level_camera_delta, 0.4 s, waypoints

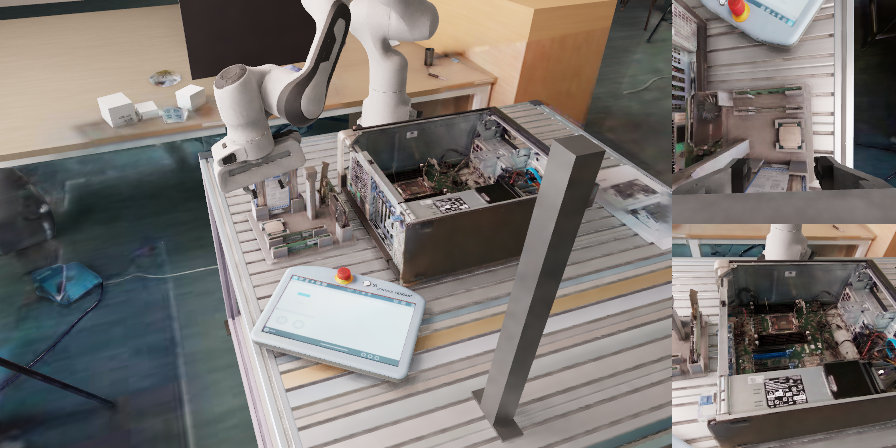R -156 677 1025, 17 98 7, -92 19 -33, 56. Camera 812, 0 60 80, 100 0 0

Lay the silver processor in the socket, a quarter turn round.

R506612503499499501503
